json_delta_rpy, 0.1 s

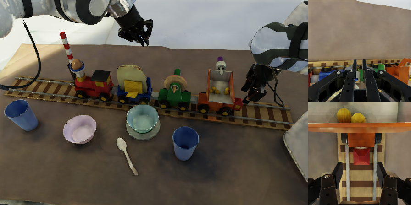R 551 -261 109, 1 20 -98, 100 -8 -1, 56. L 675 112 233, 26 -34 -90, -4 -94 34, 14. Camera 9 2 705, 63 8 -77, 9 -100 -3

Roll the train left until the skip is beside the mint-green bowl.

{"right": {"position": {"x": 0.1, "y": 1.2, "z": -6.6}}, "left": {"position": {"x": 0.3, "y": 0.4, "z": -0.2}, "rotation": {"roll": 0.1, "pitch": -0.1, "yaw": 0.0}, "grip": 0.50}}
